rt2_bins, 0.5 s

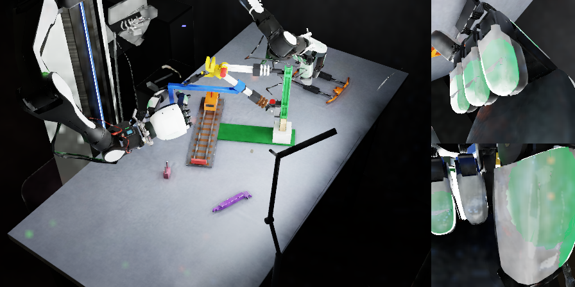R 262 3 136, -43 80 43, -89 -45 -5, 19, tips 34 95 72, 35 51 76, 22 75 8, 38 73 -4, 53 71 -16. L 518 404 46, 50 -2 -87, 3 100 -1, 26, tips 27 -99 79, 26 -47 80, 19 -74 16, 36 -73 4, 52 -73 -7. Camera 999 -866 1044, -40 59 -70, 83 56 0

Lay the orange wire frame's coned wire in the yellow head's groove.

0 128 128 128 128 128 128 191 128 128 128 128 128 128 128 128 128 128 128 128 128 128 128 128 128 126 128 126 129 170 128 128 128 128 128 128 128 128 128 128 128 128 128 128 128
